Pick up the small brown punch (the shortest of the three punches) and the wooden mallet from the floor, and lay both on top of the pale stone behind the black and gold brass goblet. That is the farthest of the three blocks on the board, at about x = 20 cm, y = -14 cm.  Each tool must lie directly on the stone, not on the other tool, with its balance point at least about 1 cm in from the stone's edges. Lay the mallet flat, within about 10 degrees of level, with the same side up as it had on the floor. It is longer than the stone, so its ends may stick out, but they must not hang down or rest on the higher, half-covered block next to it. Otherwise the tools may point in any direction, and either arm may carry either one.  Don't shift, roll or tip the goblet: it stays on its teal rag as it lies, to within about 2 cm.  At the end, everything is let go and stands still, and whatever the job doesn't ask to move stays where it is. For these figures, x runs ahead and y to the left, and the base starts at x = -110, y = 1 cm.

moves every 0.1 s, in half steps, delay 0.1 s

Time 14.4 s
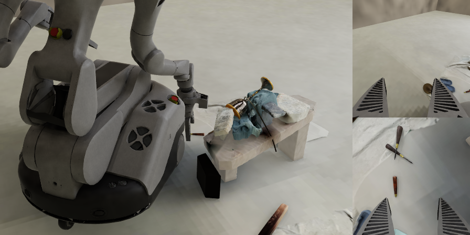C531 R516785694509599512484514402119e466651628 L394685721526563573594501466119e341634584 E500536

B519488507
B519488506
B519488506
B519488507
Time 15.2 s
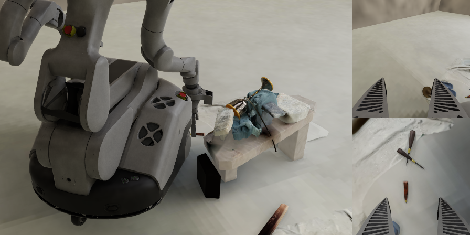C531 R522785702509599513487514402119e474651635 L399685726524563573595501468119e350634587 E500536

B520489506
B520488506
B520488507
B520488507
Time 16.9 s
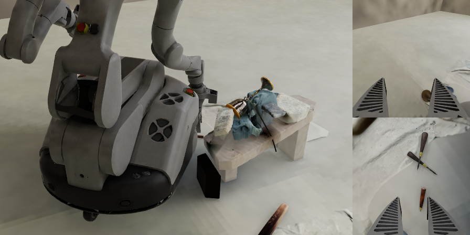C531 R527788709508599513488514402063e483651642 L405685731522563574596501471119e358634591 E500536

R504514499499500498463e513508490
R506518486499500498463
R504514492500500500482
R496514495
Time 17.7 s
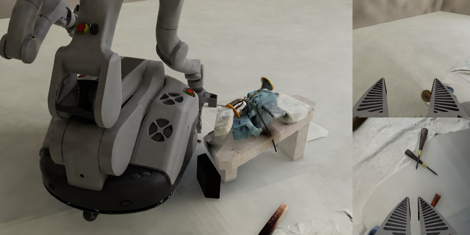C531 R527793709509599513489514402021e487652642 L405685731522563574596501471119e358634591 E500536

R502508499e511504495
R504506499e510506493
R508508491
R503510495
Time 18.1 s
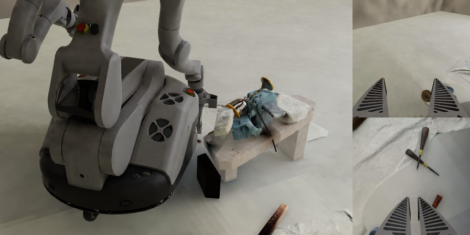C531 R527794709509599513489514402021e489652642 L405685731522563574596501471119e358634591 E500536

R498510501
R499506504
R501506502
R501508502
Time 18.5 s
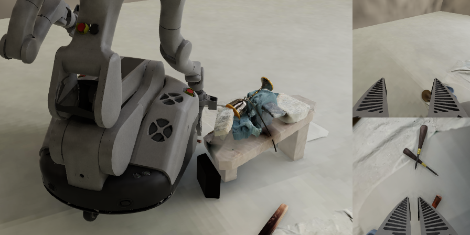C531 R527796708509599513489514402021e490652643 L405685731522563574596501471119e358634591 E500536

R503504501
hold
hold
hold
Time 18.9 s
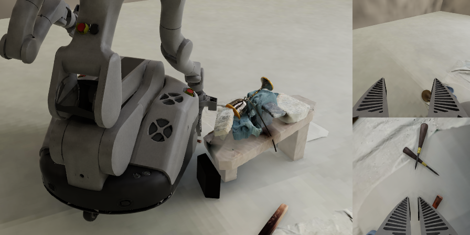C531 R527797708509599513489514402021e490651644 L405685731522563574596501471119e358634591 E500536

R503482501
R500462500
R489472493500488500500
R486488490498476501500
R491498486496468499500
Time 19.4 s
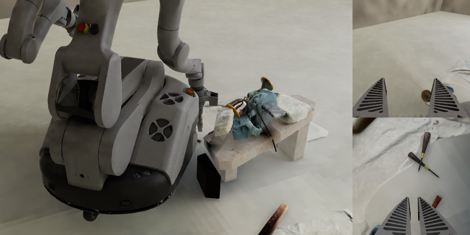C531 R528791709509599514494514401021e488653639 L405685731522563574596501471119e358634591 E500536

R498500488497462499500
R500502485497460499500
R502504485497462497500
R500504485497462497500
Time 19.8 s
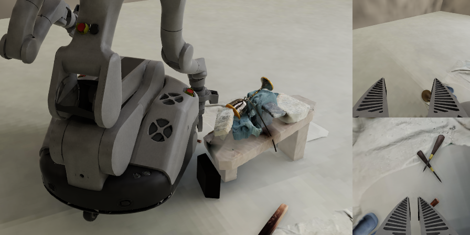C531 R527790708506599514519513403021e491655636 L405685731522563574596501471119e358634591 E500536

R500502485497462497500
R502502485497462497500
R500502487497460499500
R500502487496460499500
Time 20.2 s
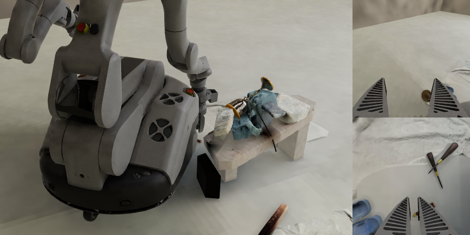C531 R526790706504599514545511411021e495656634 L405685731522563574596501471119e358634591 E500536

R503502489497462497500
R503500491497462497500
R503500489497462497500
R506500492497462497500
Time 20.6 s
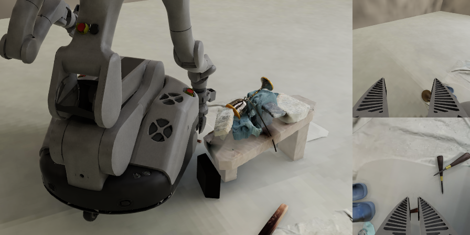C531 R525791704502599513568509427021e501656633 L405685731522563574596501471119e358634591 E500536

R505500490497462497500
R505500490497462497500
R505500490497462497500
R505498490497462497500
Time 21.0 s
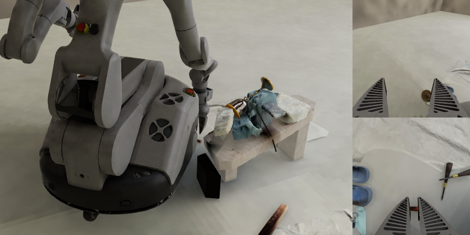C531 R525791703500599512585506448021e506656632 L405686731522563574596501471119e358634591 E500536

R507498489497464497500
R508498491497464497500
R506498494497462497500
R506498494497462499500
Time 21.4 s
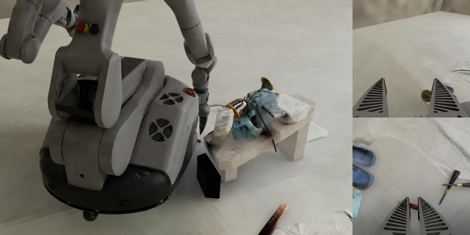C531 R524791701499599510596504473021e510656632 L405686731522563574596501471119e358634591 E500536

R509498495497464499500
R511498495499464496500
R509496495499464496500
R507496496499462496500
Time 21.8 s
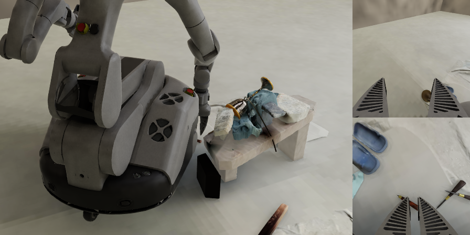C531 R524791699497600508600503500021e515655632 L405686731522563574596501471119e358634591 E500536

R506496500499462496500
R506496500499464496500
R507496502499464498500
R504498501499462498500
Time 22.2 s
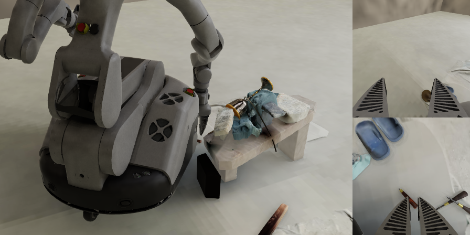C531 R524791697497600505596501527021e520653632 L405686731522563574596501471119e358634591 E500536

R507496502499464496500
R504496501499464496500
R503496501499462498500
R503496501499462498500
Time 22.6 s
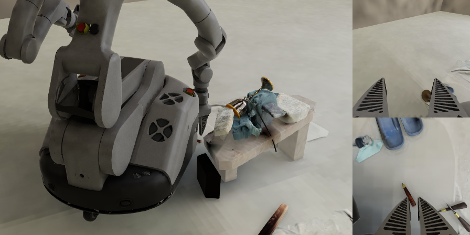C531 R524791696498600503586501552021e524652632 L405686731522563574596501471119e358634591 E500536

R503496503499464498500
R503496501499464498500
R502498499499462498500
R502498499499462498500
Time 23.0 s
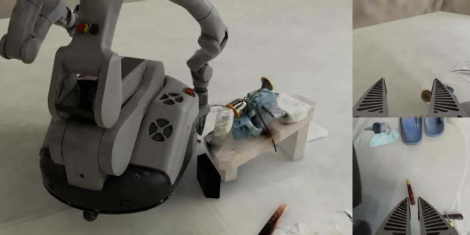C531 R524791694498600501569500573021e528650632 L405686731522563574596501471119e358634591 E500536

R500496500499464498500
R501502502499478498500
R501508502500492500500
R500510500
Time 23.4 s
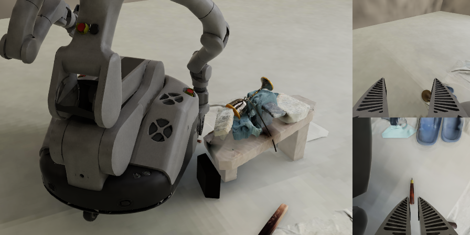C531 R524791694499600501553500585021e530648633 L405686731522563574596501471119e358634591 E500536

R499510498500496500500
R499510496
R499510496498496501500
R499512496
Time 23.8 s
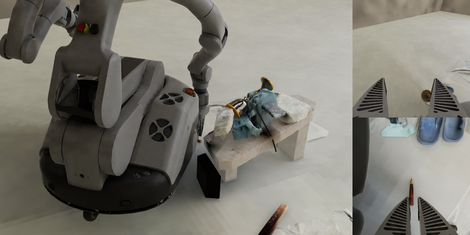C531 R525793694499600501551500586021e529649634 L405686731522563574596501471119e358634591 E500536

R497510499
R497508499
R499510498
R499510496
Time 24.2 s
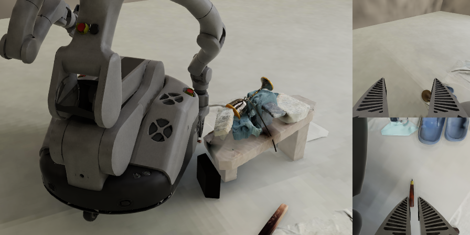C531 R525795695499600500551501586021e527649635 L405686731522563574596501471119e358634591 E500536

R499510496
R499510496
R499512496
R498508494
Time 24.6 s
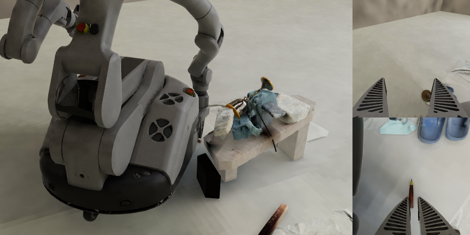C531 R525796695499600500551500586021e525650636 L405686731522563574596501471119e358634591 E500536

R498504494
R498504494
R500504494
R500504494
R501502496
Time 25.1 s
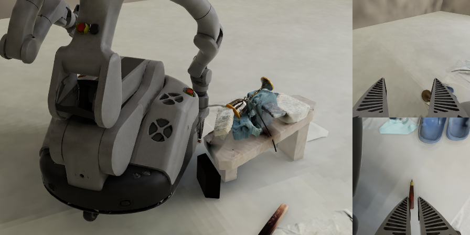C531 R524797695499600500551500586021e525650636 L405686731522563574596501471119e358634591 E500536

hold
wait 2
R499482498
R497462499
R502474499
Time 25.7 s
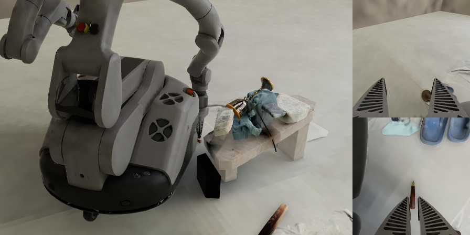C531 R523795694499600500550501587021e526650635 L405686731522563574596501471119e358634591 E500536

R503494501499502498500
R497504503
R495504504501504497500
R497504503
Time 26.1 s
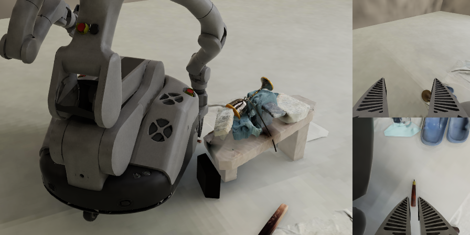C531 R524793694500600500550500586021e528649634 L405686731522563574596501471119e358634591 E500536

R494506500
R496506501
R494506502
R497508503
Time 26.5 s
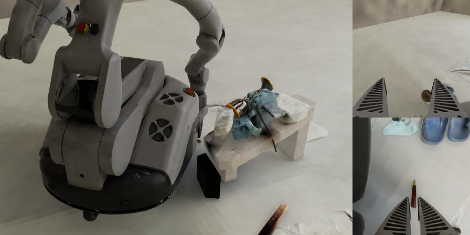C531 R523795694501600500551499586021e527650634 L405686731522563574596501471119e358634591 E500536

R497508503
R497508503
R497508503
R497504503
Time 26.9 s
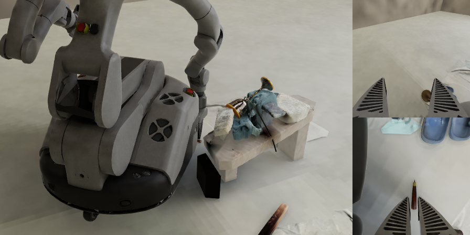C531 R523797693501600500551499586021e525650635 L405686731522563574596501471119e358634591 E500536

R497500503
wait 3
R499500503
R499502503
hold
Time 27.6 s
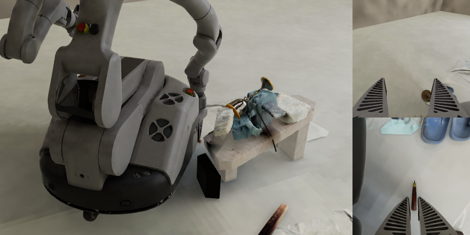C531 R523797694501600500551499586021e524651635 L405686731522563574596501471119e358634591 E500536

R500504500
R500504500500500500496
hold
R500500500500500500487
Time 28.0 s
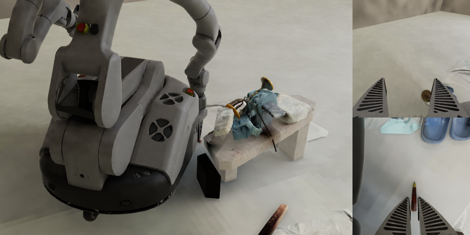C531 R523798694500600500551499586019e523651635 L405686731522563574596501471119e358634591 E500536

R500500500500500500490
hold
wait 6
R503476501
R503452501
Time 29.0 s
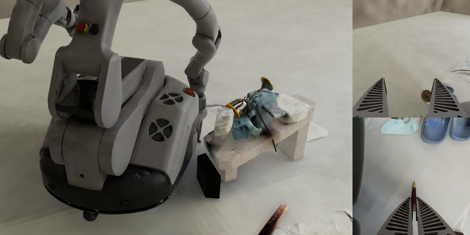C531 R522797694500600500551499586010e524650635 L405686731522563574596501471119e358634591 E500536

R514432504503510501500
R518422511506518505500
R524434509508528506500
R523448506509534508500
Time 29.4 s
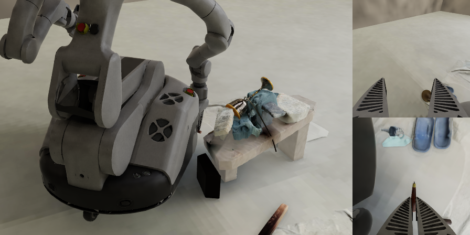C531 R523783697498600504559498581010e535647630 L405686731522563574596501471119e358634591 E500536

R518456498509534510500
R516458499509534510500
R515460495509534510500
R513460496507532510500
